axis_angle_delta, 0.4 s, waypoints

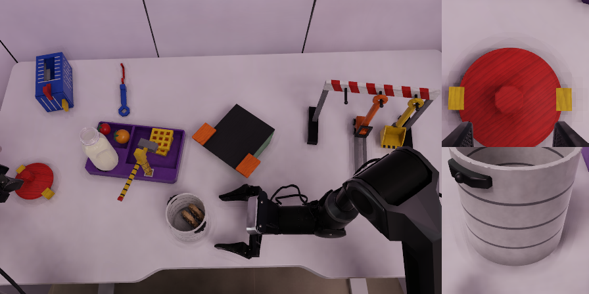R 212 21 44, 9 93 -37, 99 -11 -1, 99. L 304 480 95, 33 -25 -91, -63 -78 -1, 44. Camera -6 7 850, 44 2 -90, -1 -100 -3

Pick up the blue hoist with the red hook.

right position: 0.0 0.0 0.0; gripper: 10.0
left position: 11.1 -8.9 4.3; rotation: -0.08 0.37 0.93 17.4; gripper: 4.5
